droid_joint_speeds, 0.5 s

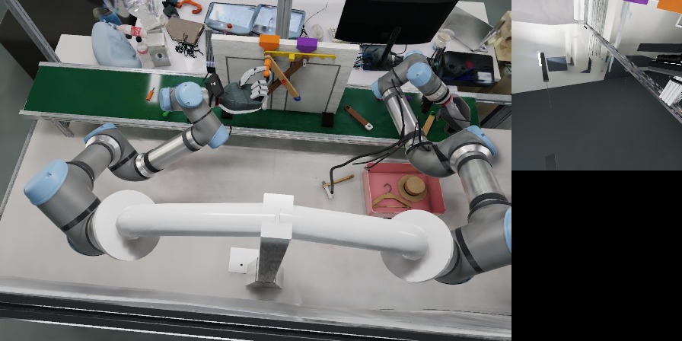R joints 76 -30 36 72 -85 -13, 669 -726 278, 47 -11 -87, -44 -89 -12, 40, tips -35 102 203, -33 157 204, -24 122 123, -46 121 109, -64 115 91. L joints -59 -143 -114 51 124 274, 638 43 583, 79 -45 41, -2 -70 -71, 13, tips 40 114 192, 37 143 193, 26 121 119, 47 120 105, 66 113 87. Camera -203 24 1623, 40 3 -92, 8 -100 0

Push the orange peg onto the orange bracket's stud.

[0.00, 0.00, 0.00, 0.00, 0.00, 0.00, 0.52, 0.000, 0.000, 0.000, 0.000, 0.002, 0.001, 0.000, 0.000, 0.000, 0.000, 0.000, 0.000, 0.000, 0.000, 0.000, -0.01, -0.01, 0.04, -0.04, 0.02, -0.01, 1.00, 0.000, 0.000, 0.000, 0.000, 0.000, 0.000, 0.000, 0.000, 0.000, 0.000, 0.000, 0.000, 0.000, 0.000, 0.000]
